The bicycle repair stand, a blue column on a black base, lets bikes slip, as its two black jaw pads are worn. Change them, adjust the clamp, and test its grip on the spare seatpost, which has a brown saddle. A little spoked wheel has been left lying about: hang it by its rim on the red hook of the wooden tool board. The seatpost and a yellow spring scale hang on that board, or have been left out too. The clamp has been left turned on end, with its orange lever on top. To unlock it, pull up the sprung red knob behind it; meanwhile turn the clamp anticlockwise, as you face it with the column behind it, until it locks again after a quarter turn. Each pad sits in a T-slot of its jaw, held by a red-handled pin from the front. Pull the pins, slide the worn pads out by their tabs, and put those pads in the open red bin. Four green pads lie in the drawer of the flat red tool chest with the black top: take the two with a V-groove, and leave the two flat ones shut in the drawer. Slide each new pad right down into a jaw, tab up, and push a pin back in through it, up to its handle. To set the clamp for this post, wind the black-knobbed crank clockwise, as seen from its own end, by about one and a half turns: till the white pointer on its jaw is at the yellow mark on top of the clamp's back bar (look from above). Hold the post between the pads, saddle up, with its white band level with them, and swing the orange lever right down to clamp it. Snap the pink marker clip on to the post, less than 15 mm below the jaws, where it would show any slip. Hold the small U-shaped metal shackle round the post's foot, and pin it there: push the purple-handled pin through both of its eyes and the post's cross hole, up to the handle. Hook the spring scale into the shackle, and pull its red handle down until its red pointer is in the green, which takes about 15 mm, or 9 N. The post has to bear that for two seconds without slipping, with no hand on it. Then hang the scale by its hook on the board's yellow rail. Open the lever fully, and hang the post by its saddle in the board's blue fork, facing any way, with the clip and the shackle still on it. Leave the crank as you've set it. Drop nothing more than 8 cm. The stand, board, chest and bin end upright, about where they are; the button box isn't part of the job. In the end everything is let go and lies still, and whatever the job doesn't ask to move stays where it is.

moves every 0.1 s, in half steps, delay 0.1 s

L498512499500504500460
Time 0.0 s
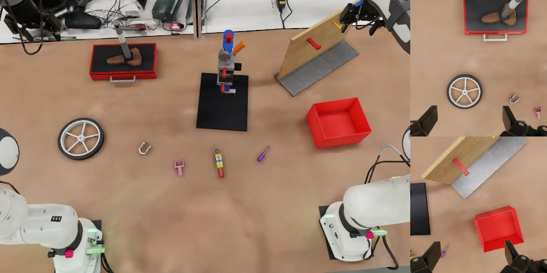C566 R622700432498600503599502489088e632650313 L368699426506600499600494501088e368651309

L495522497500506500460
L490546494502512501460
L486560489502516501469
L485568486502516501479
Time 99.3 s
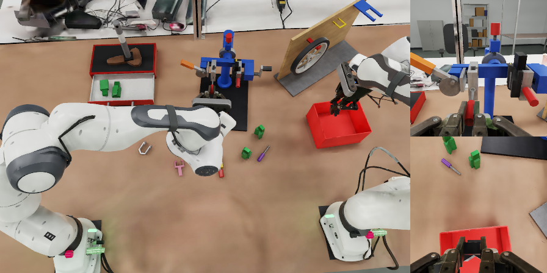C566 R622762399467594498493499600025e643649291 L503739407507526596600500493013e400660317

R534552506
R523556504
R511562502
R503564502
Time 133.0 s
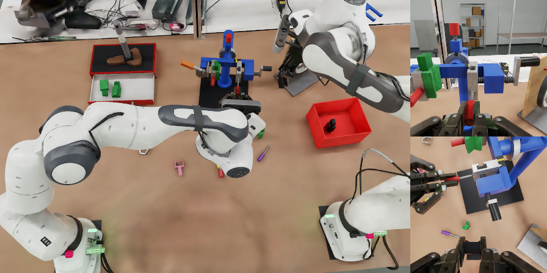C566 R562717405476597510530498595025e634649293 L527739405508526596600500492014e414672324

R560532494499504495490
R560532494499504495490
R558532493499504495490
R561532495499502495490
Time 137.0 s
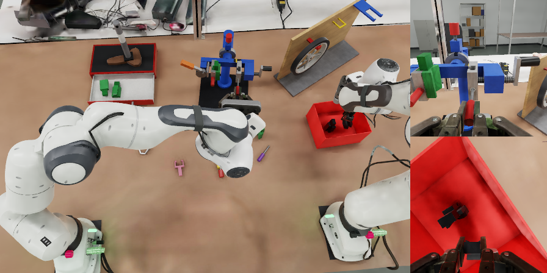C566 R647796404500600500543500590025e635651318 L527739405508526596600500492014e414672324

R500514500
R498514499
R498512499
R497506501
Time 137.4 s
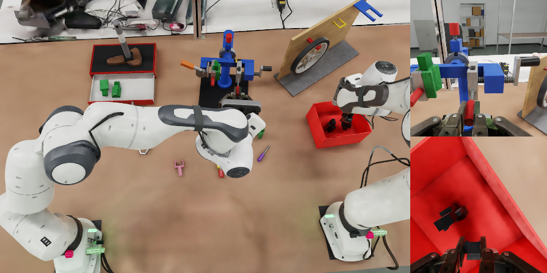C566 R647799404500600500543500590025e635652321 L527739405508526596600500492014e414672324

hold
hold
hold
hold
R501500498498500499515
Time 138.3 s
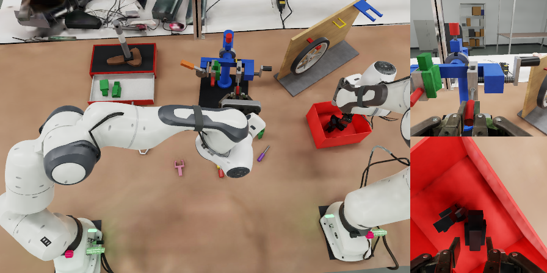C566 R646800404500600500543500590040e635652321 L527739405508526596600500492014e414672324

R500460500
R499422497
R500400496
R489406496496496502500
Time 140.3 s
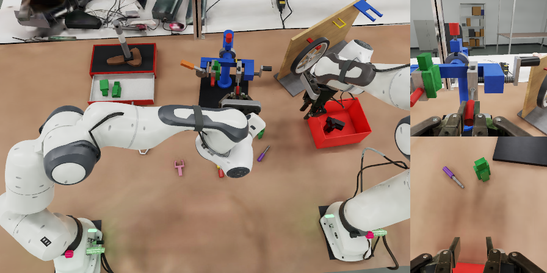C566 R597783401467591477478516596040e629651320 L527739405508526596600500492014e414672324

R431512498499478521500
R432512497501480522500
R431512498501480522500
R461508500500488512500
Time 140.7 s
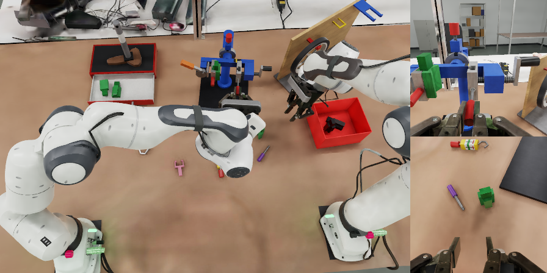C566 R582786400457586471461511591040e625654326 L527739405508526596600500492014e414672324

R465506500500490512500
R462504498501488514500
R455508497501488514500
R477508500500492507500
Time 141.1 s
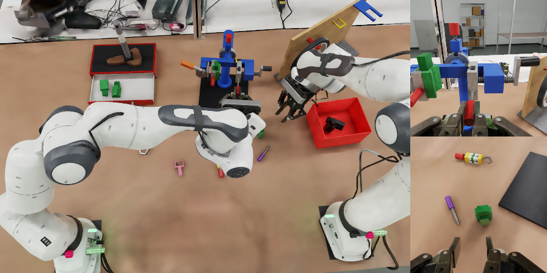C566 R573788399452582468452506587040e622656330 L527739405508526596600500492014e414672324

R483502501500494507500
R481500500500494507500
R477504500499494506500
R482506499500496504500
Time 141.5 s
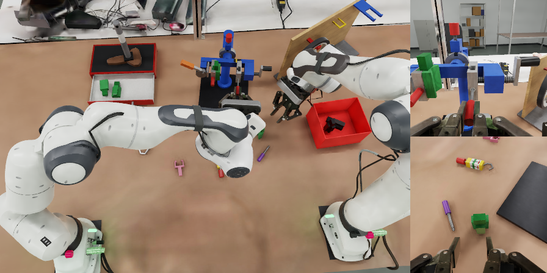C566 R569789399450579466447503585040e621657333 L527739405508526596600500492014e414672324

R486502501501496505500
R487500499501496505500
R485502498499496506500
R484504500499496506500
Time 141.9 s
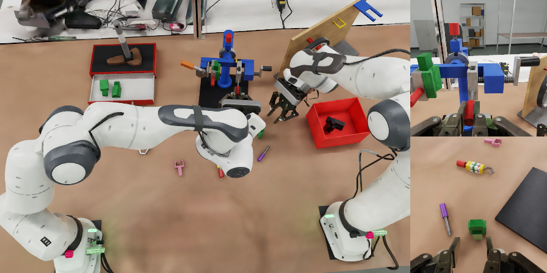C566 R566789399448578464444501583040e620658335 L527739405508526596600500492014e414672324

R492502502
hold
hold
hold
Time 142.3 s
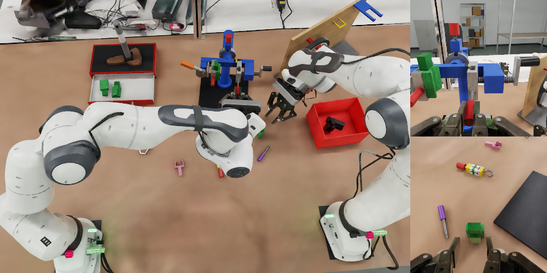C566 R564790399447577463443500582040e619659336 L527739405508526596600500492014e414672324

hold
hold
hold
R492508493
R487516487
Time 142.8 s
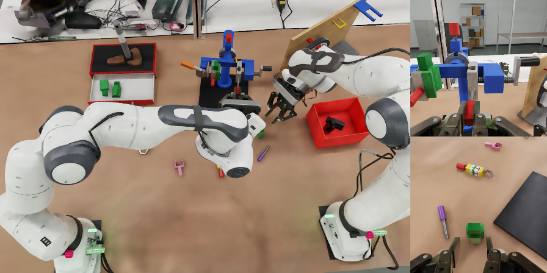C566 R564790399447576463443500582040e619659336 L527739405508526596600500492014e414672324

R475530480501502503500
R468538479501504503500
R473536484
R477530488
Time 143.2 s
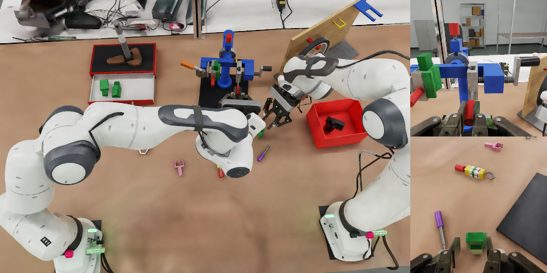C566 R559795395446576464444500583040e617660337 L527739405508526596600500492014e414672324

R482524491
R483528490
R489518496502500501461
R495506501502500501461
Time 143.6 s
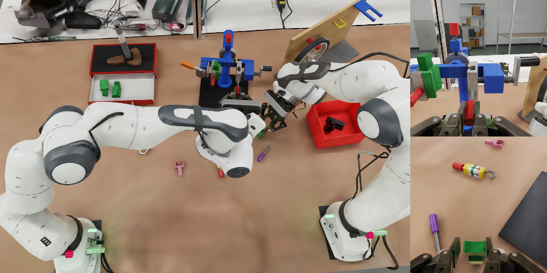C566 R555800392445576464444500583038e615661339 L527739405508526596600500492014e414672324

R502498504500502500464
R502500501500500500474
R500502500500500500476
R500500500500500500476
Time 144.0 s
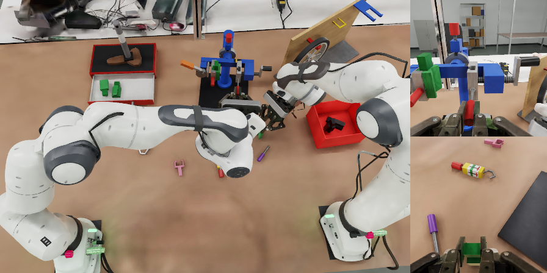C566 R555801392445575464445499583025e615662339 L527739405508526596600500492014e414672324

R502500501500500500476
R500500500
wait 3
R502490501
R500480500
R500454500
R501438498
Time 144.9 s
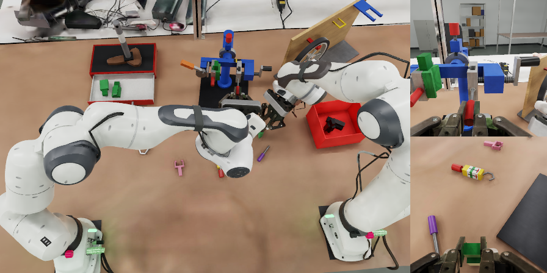C566 R555798393445575464445499583025e616660337 L527739405508526596600500492014e414672324

R504426498
R504426498
R504458498
R504490498
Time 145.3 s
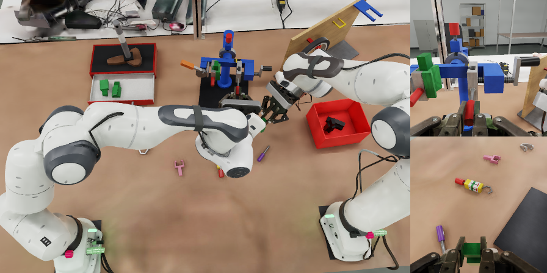C566 R555783393445575464445499583025e619656330 L527739405508526596600500492014e414672324

R504510498
R502504501
hold
hold
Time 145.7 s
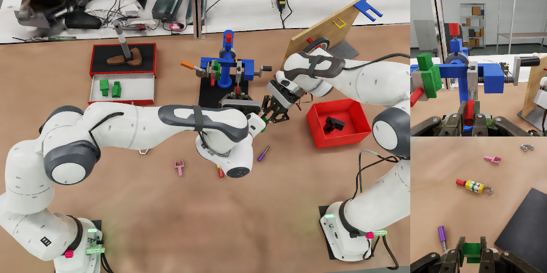C566 R555783393445575464444499583025e620656329 L527739405508526596600500492014e414672324

hold
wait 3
R507486492501504498490
R515474483499508497490
R528442465500512496490
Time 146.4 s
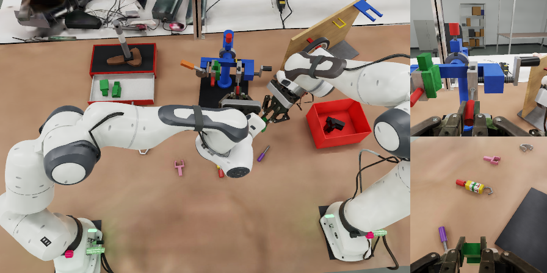C566 R556782392445576465446500584025e621654326 L527739405508526596600500492014e414672324

R536422456501516494490
R533408457503518495490
R524410463503516495490
R510416480500514496490
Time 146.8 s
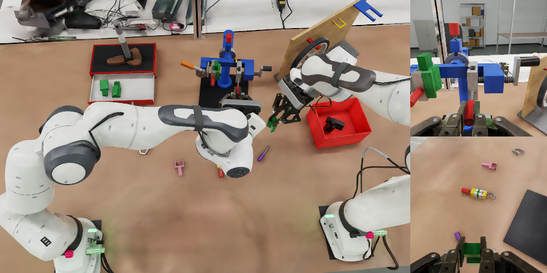C566 R562765384444578473457500590025e630649306 L527739405508526596600500492014e414672324

R501414491499514495490
R488410504499512497490
R480408514501510498490
R467408527500510500490
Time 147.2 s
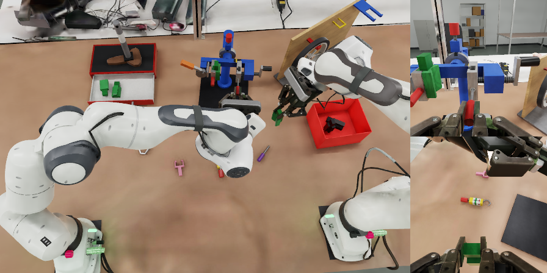C566 R561746383444580479466500594025e635649292 L527739405508526596600500492014e414672324

R462408533498510499490
R456406534498508499490
R458406535498508499490
R457408537499508502490
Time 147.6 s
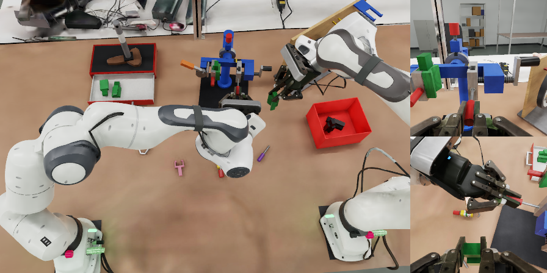C566 R553726390443580484473500596025e635649292 L527739405508526596600500492014e414672324

R460410536499508502490
R458422535500510500490
R457432537498510499490
R457450537499510502490
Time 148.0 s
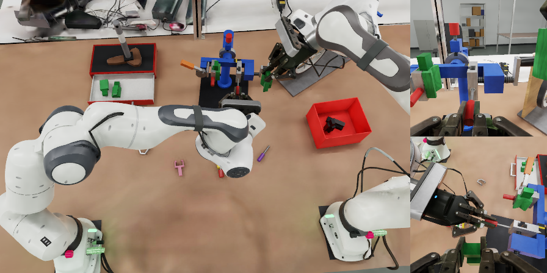C566 R545708398441580488481500598025e632649296 L527739405508526596600500492014e414672324

R459460541499510502490
R462476540499510502490
R457486540499512502490
R461506542500514504490
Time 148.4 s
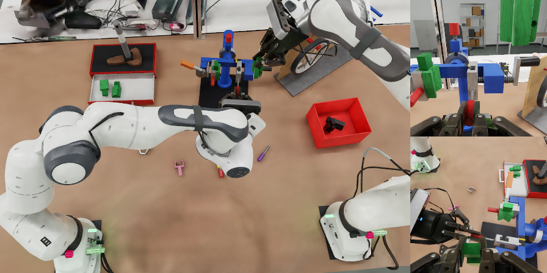C566 R536700406439579493489501599025e629649302 L527739405508526596600500492014e414673324

R461516542500514504490
R464526537500512504490
R469526533501510503490
R475522527501508503490
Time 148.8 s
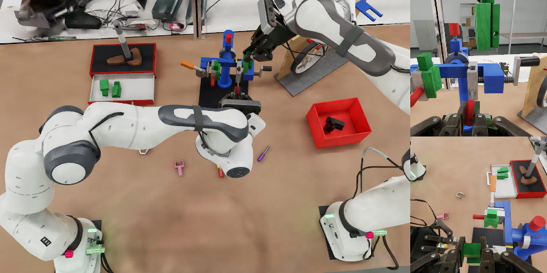C566 R529704414437578499498501600025e626649308 L527739405508526596600500492014e414673324

R485510514
R488508512499504502490
R487510513498504503490
R485514514501504503490
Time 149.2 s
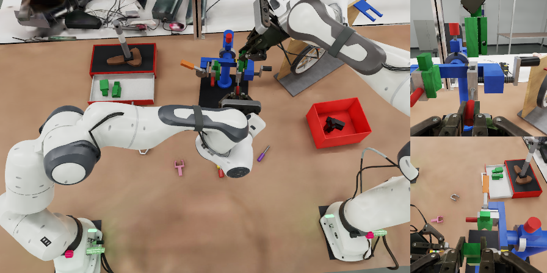C566 R527707417437577501502501600025e625650310 L527739405508526596600500492014e414673324

R486512512501504503490
R489506510
R490508508499502502490
R488510512499504502490
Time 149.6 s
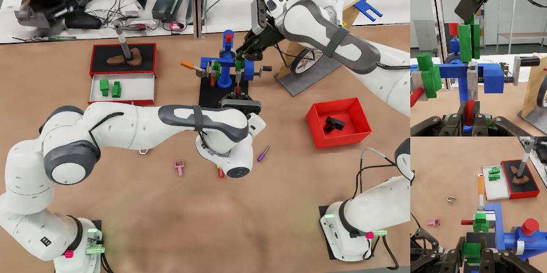C566 R525709419436577502505501600025e624650312 L527739405508526596600500492014e414673324

R488508512
R492502505
R496500502
hold
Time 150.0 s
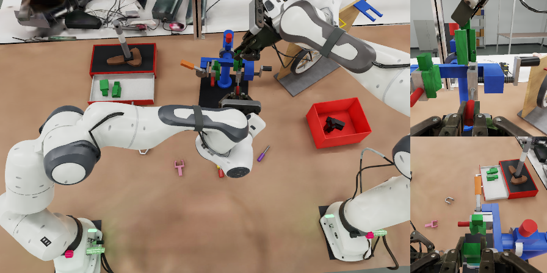C566 R523711420436576503506501600025e623650313 L527739405508526596600500492014e414673324

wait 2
R493510503
R490520505502502501490
R492516505
R496510500
R501504498
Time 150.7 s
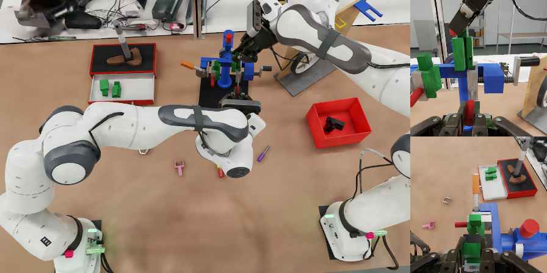C566 R522713421436576505508500600025e622651314 L527739405508526596600500492014e414673324

R501508498
R502508501
R503506499
R504506500500502500490
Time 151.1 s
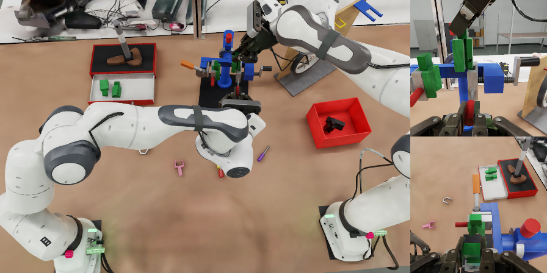C566 R522714421435576504507501600025e623651314 L527739405508526596600500492014e414673324

R506506501500504500490
R509506501500506500490
R507508500
R505506499501504498490
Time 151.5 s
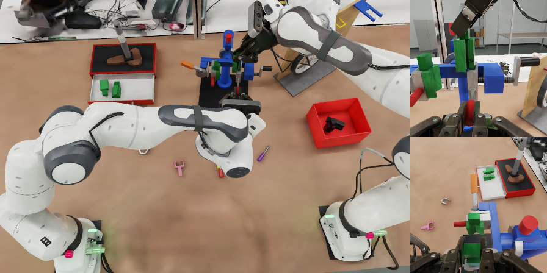C566 R523714421435576506510501599025e623650313 L527739405508526596600500492014e414673324

R503504499
R501508498
R501508498498494499490
R499510497498486499490
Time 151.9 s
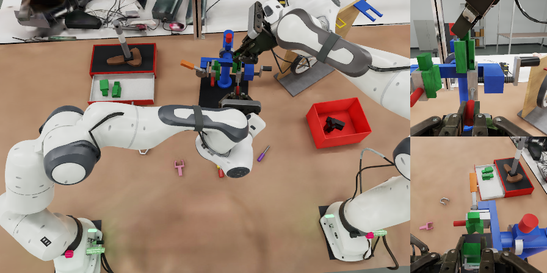C566 R523715421435576507511500599025e623650313 L527739405508526596600500492014e414673324

R498510499498486499490
R497506501499490502490
R498502499502500501490
R499504502500508500490
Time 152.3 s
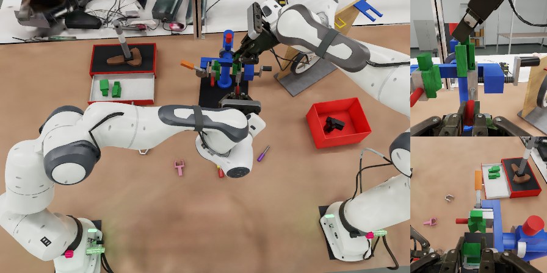C566 R523716421435576502504501600025e622651315 L527739405508526596600500492014e414673324

R499504502500508500490
hold
hold
hold
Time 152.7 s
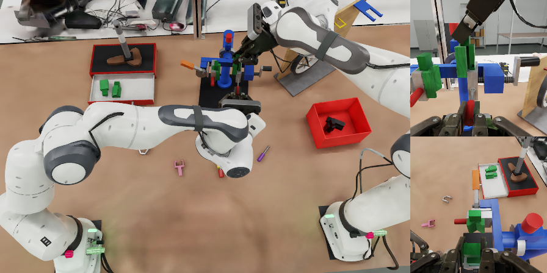C566 R523717421435576504508501600025e622651314 L527739405508526596600500492014e414673324

R500508500
R500514500
R500524500
R500528500
R500528500
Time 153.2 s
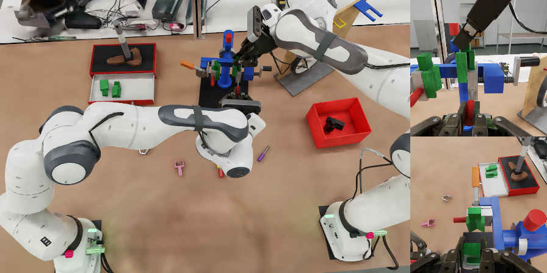C566 R523720421435576504507501600025e622651315 L527739405508526596600500492014e414673324

R500524500
R500522500
R500514500
R500514500
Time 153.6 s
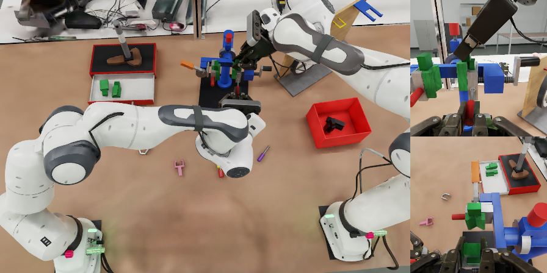C566 R523724421435576504507501600025e622651315 L527739405508526596600500492014e414673324

R500516500
R500520500
R500522500
R500516500
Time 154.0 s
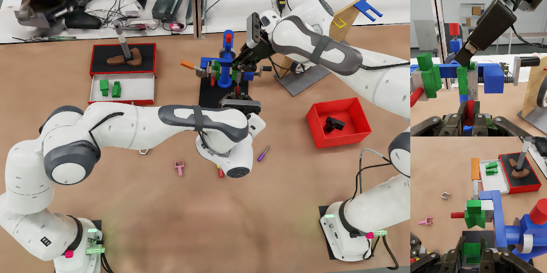C566 R523726421435576504507501600025e622651316 L527739405508526596600500492014e414673324

R500508500
hold
hold
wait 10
R500504500500500500514
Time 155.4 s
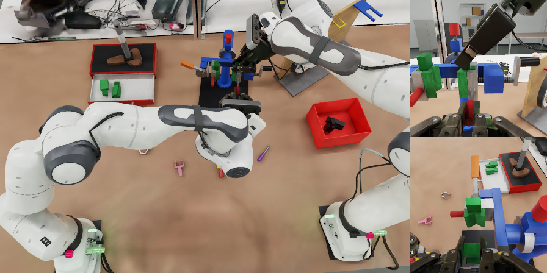C566 R523727421435576504507501600025e621651316 L527739405508526596600500492014e414673324

R502502501501500498514
R502502501501500498514
R500500500500500500507
R507486500 L501500503
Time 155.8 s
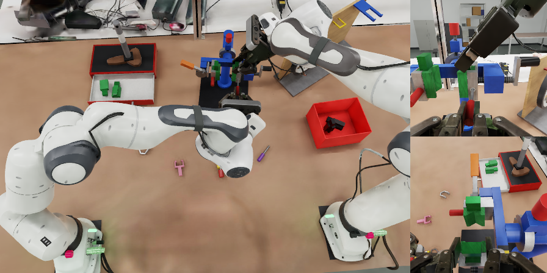C566 R523728421436576504507500600039e622651316 L527739405508526596600500492014e414673324

R517478499 L500500504
R533462496 L501500510
R535460496 L500502512
R531464495 L502502513
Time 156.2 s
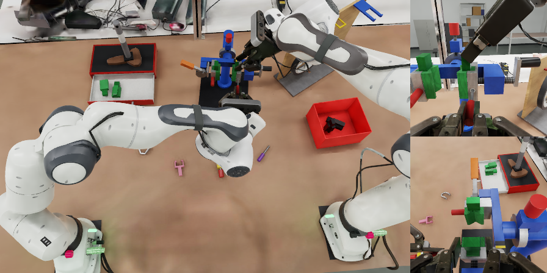C566 R527723421435576505508501600039e623651314 L527739406508526596600500492014e414673324

R519480495 L500500507
R508494498 L502500513
L500500519
L502500524
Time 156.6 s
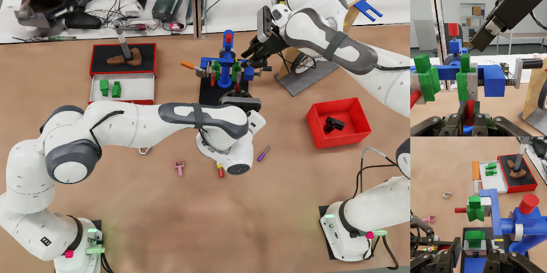C566 R530719420435576504507501600039e625650311 L527739408508526596600500492014e414673325

L501502522
L501502517
L500502516
L501502517
